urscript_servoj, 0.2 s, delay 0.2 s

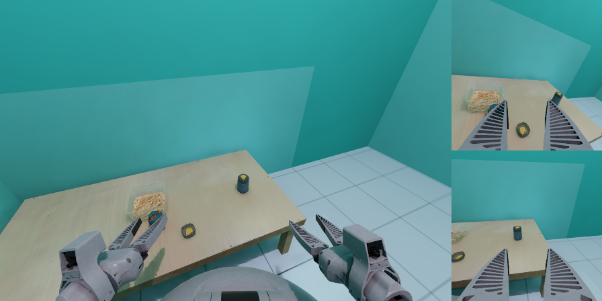R joints -119 -5 8 -160 4 -21 11, 360 -197 223, 92 19 -36, 21 -98 2, 76. L joints 121 -7 -17 -159 -24 20 -17, 354 242 246, 95 -14 -28, -6 -96 29, 74. Base. Camera 35 27 684, 84 1 -54, 0 -100 -1
servoj([-2.0792, -0.0805, 0.1426, -2.7870, 0.0753, -0.3661, 0.1941]) # right
rq_move(94) # right
servoj([2.1035, -0.1229, -0.2886, -2.7704, -0.4249, 0.3425, -0.2915]) # left
rq_move(98) # left
set_base([0.000, 0.000, 0.0000])

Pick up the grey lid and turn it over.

servoj([-1.9666, -0.1697, 0.1269, -2.7274, 0.0640, -0.4298, 0.2571]) # right
rq_move(91) # right
servoj([2.0369, -0.0225, -0.3603, -2.6662, -0.4720, 0.2899, -0.3745]) # left
rq_move(97) # left
set_base([0.000, 0.000, 0.0002])
